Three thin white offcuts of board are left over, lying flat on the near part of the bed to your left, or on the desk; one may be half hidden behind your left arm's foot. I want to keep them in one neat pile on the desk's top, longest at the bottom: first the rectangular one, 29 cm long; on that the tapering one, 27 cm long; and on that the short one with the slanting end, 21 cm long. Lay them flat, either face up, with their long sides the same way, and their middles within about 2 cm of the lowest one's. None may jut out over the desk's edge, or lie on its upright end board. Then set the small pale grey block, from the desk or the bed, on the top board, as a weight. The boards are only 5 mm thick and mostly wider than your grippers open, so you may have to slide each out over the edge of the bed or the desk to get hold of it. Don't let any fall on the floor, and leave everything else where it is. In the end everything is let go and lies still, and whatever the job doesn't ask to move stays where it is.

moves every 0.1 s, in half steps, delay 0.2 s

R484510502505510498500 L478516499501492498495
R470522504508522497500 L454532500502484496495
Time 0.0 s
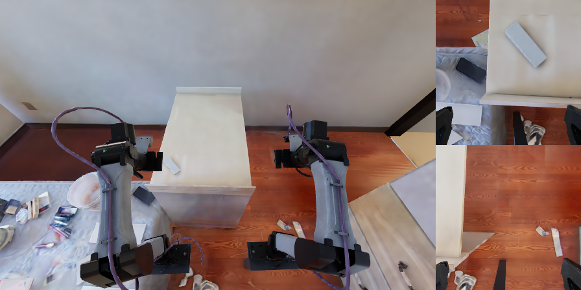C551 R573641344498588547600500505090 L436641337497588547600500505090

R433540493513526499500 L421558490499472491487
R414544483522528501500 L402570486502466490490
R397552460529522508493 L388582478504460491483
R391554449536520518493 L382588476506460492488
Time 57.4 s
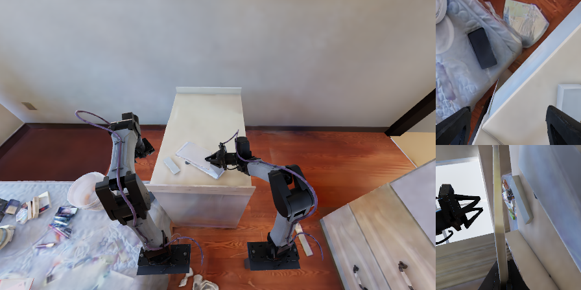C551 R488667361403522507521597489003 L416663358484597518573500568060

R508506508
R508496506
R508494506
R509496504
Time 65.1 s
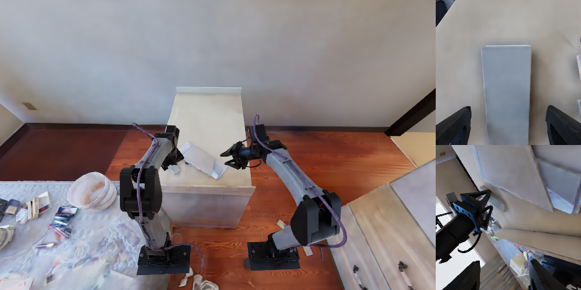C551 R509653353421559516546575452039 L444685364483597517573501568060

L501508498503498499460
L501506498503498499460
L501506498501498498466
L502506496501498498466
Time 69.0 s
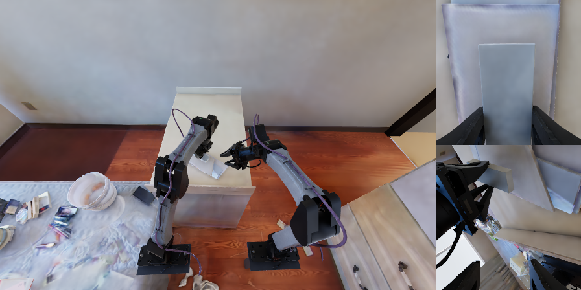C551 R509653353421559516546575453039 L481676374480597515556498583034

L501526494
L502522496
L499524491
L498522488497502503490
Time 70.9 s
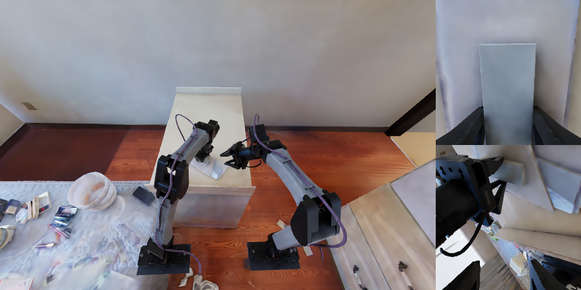C551 R509653353421559516546575453039 L481683373479597514555500583047

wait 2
L499486493496500500500
L494470482490500502500
L486440483493502501500
L480418487496504500500
L455408487500506500500
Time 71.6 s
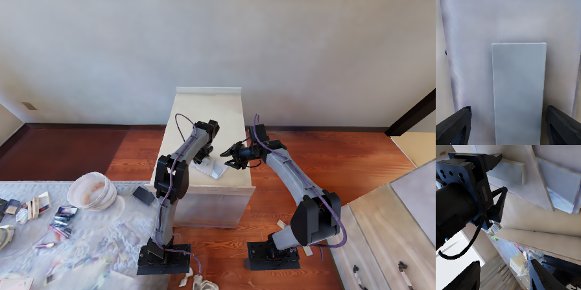C551 R509653353421559516546575453039 L480681372478597512555502583059

L431404483503506499500
L414408478505504498500
L412400477511504496500
L429404478515502496500
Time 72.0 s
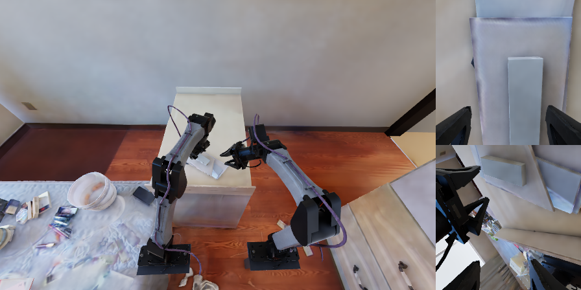C551 R509653353421559516546575453039 L474671372477597513556502583059

L441418479513502495500
L468448484508502497500
L485470489
L499480493
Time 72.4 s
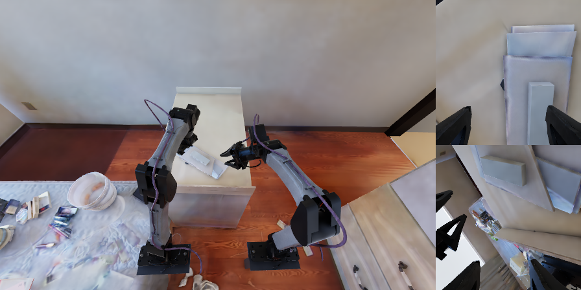C551 R509653353421559516546575453039 L461659370478596518555496584059

L502480494
L503480493
L502480494
L502480494
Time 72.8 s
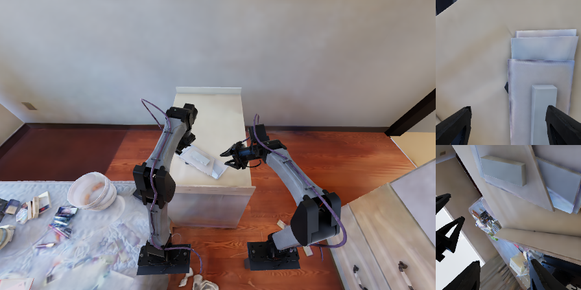C551 R509653353421559516546575453039 L460658370478596518555497584059

L502482494
L503486499
L502492501
hold
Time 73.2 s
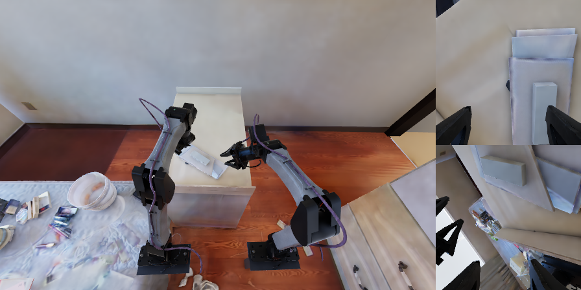C551 R509653353421559516546575453039 L460657369478596519556496583059

hold
hold
hold
hold
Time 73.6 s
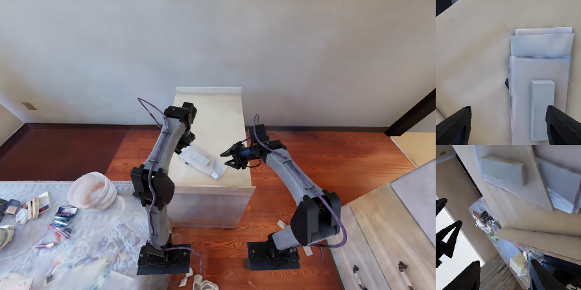C551 R509653353421559516546575453039 L460656368480596520556495583059

hold
hold
hold
hold
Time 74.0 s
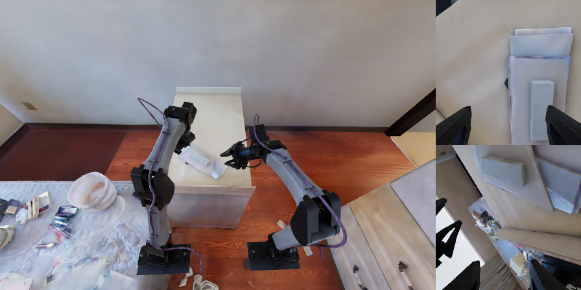C551 R509653353421559516546575453039 L460655369480596520556494583059

hold
hold
hold
hold
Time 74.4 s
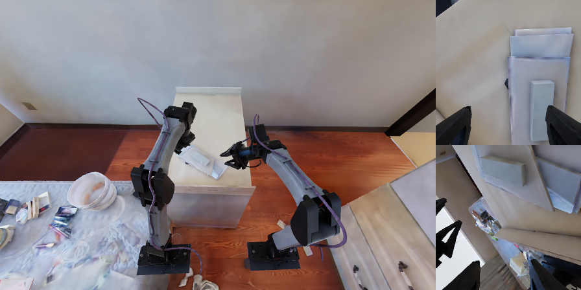C551 R509653353421559516546575453039 L460655369480596520556494583059

hold
hold
hold
hold
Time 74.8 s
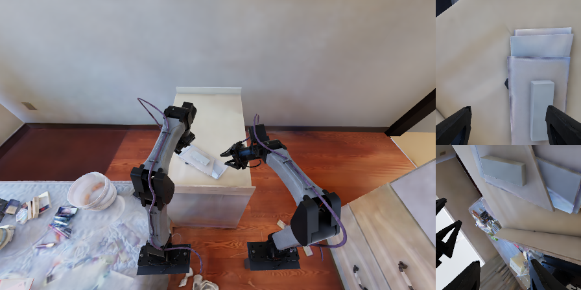C551 R509653353421559516546575453039 L460655369480596520556494583059

done
